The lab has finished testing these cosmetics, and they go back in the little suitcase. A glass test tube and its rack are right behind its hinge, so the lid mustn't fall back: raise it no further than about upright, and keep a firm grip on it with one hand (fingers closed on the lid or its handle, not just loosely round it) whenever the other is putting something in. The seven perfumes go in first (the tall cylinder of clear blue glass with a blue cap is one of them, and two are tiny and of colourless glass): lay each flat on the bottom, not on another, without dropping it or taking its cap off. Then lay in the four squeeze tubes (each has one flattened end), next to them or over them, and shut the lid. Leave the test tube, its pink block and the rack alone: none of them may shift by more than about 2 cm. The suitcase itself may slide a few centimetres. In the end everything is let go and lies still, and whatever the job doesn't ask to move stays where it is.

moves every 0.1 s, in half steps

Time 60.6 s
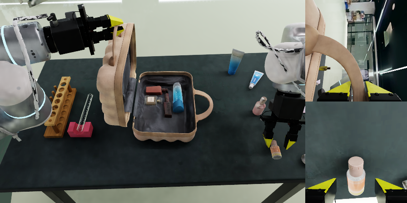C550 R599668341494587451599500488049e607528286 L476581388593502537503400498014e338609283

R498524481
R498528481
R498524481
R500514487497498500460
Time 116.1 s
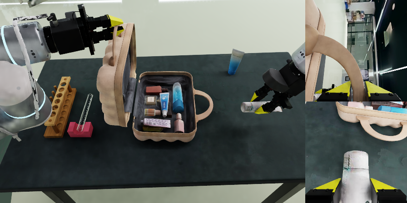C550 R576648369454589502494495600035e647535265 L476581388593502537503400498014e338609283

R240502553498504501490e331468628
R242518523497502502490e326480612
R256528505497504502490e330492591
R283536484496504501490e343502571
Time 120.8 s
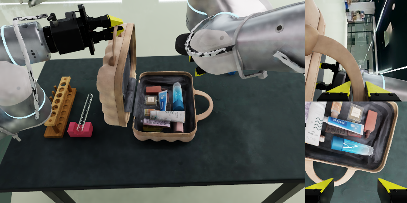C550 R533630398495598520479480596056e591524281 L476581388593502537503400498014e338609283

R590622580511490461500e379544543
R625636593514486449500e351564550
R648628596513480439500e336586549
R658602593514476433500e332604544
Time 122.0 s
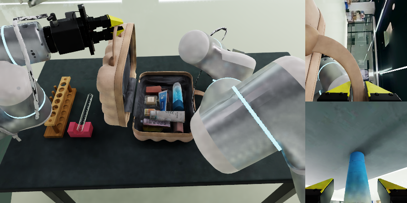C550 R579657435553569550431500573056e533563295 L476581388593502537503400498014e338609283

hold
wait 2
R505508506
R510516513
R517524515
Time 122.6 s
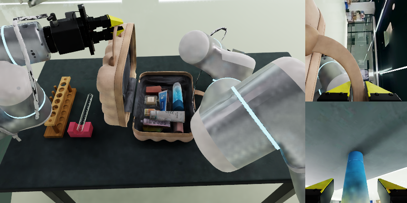C550 R580659437553568550431500573056e534565297 L476581388593502537503400498014e338609283

R519526515
R519526515
R519524515
R519524515
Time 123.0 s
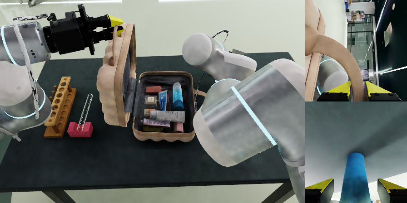C550 R583663440553568550431500573056e536568300 L476581388593502537503400498014e338609283

R513516510
R512516509
R511516511
R511514507500500500460
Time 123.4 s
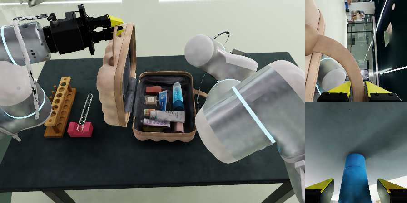C550 R585665442553568550431500573049e537571302 L476581388593502537503400498014e338609283

R507508502500500500460
R501502502500500500460
R500502500500500500463
R500502500500500500463
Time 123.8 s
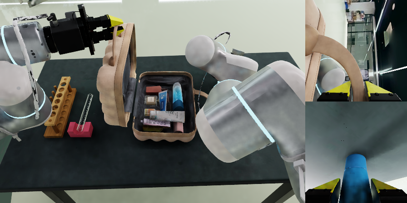C550 R586666442553568550431500573038e537571303 L476581388593502537503400498014e338609283

R500502500500500500463
R500474500
R500446500
R471420492497506515490
R438410485493512531490
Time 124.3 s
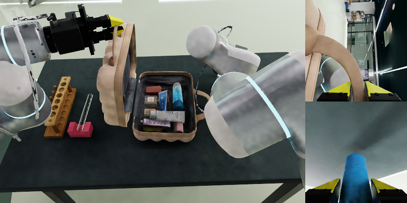C550 R586658440553572545435501576038e541563301 L476581388593502537503400498014e338609283

R404408484493514541490
R389408485495512542490
R387416481495512542490
R393420479493512541490
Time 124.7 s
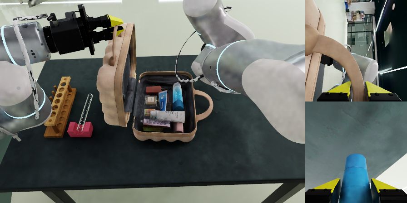C550 R571646435540584536444492582038e553547296 L476581388593502537503400498014e338609283

R393420479493512541490
R393418479493512541490
R394418481493512541490
R394418481494512538490
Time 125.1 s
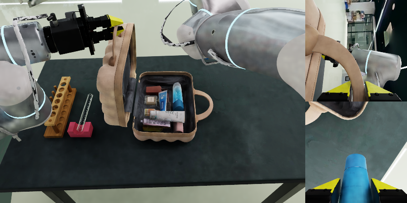C550 R551632429518595525458484590038e563538293 L476581388593502537503400498014e338609283

R397420481494512538490
R400424479492512539490
R439448489496506524490
R477472503502500509490
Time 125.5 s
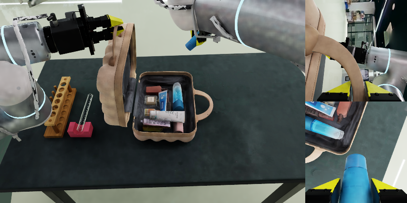C550 R536620426501598521468481593038e567536292 L476581388593502537503400498014e338609283

R496496501
R500504497
hold
hold
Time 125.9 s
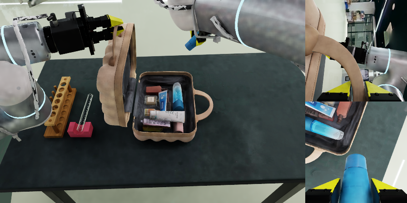C550 R536621425501598521467481593038e567536291 L476581388593502537503400498014e338609283

hold
hold
R489522493496500508490e509502505
R461578469488502527490e538506519
R430638433476504551490e574514534
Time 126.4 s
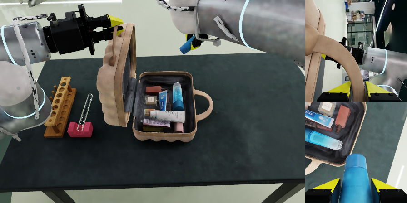C550 R529628423487598518471479593038e572536293 L476581388593502537503400498014e338609283

R411670392467510571490e607520544
R404652367463518579490e629526542
R410608355463522577490e638528535
R425560364466524567490e631528522
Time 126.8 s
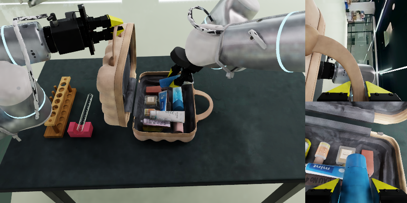C550 R511653400441580504494491599038e593540300 L476581388593502537503400498014e338609283

R446522388473522554490e610524511
R472504428485514532490e572514502
R489498466493506513490e534506499
R494496489
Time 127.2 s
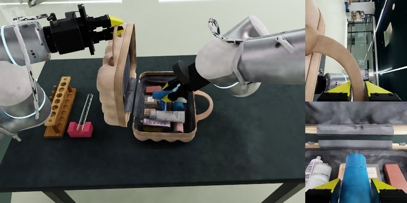C550 R506655388426568503504500600038e606543301 L476581388593502537503400498014e338609283

R497496500
hold
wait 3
R502512499
R500524497
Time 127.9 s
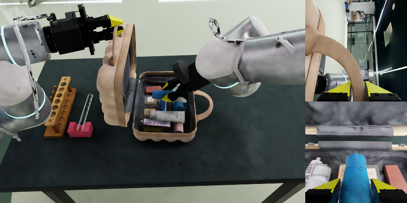C550 R506655388426567503504500600038e606543301 L476581388593502537503400498014e338609283

R502534496
R499528493
R499528493
R499528496
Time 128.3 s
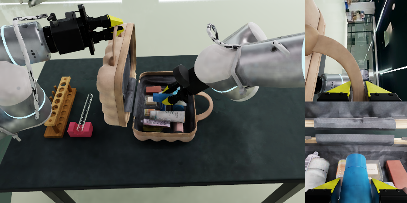C550 R506660388426567503504500600038e606545303 L476581388593502537503400498014e338609283

R499522496499500498514
R499512496499500498506
R499504498
hold
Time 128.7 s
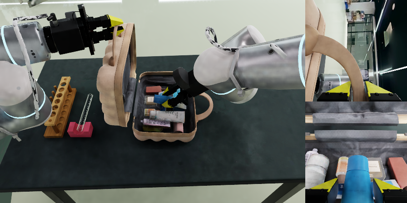C550 R506662387426567503504500600044e605546304 L476581388593502537503400498014e338609283

hold
hold
hold
R500472500
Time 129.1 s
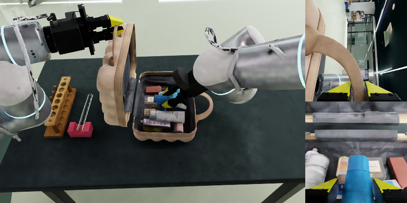C550 R506662387426568503504501600044e605546303 L476581388593502537503400498014e338609283

R500444500
R521418501503500500509
R542408503504500502509
R539440505501502502506
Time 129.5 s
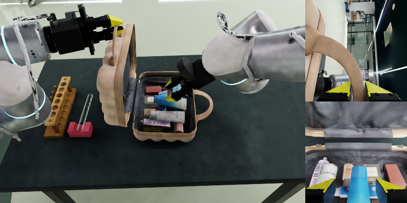C550 R510649387426568503504501600051e609540298 L476581388593502537503400498014e338609283

R521472507
R504496499
hold
hold
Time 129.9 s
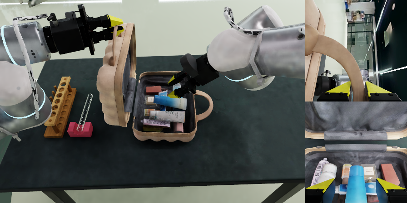C550 R511647387426567503505500600052e611539296 L476581388593502537503400498014e338609283

hold
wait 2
R515488506502498499500e511496494
R559458517503498498500e536486475
R620418534506498495500e571474448
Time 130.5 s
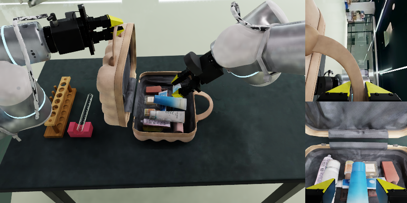C550 R514646386427569501502501600052e613538295 L476581388593502537503400498014e338609283

R683384543509502493500e604468419
R730368539508506494500e626472398
R756370517505508494500e633482384
R763388496502510493500e629496382
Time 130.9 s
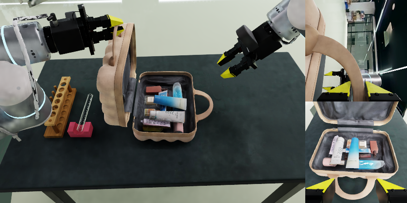C550 R553626389433574500500499600052e634533278 L476581388593502537503400498014e338609283

R741410478500510497500e615508388
R695436471499510498500e590514407
R627462478500508500500e558512437
R554480491e525506470
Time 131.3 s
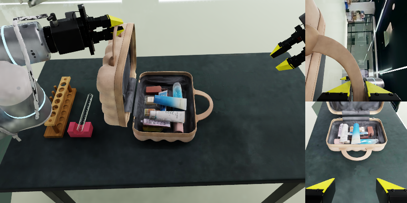C550 R592613384435576503505501600052e651535261 L476581388593502537503400498014e338609283

R512492496
R499500498
hold
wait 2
L530502500501500512490
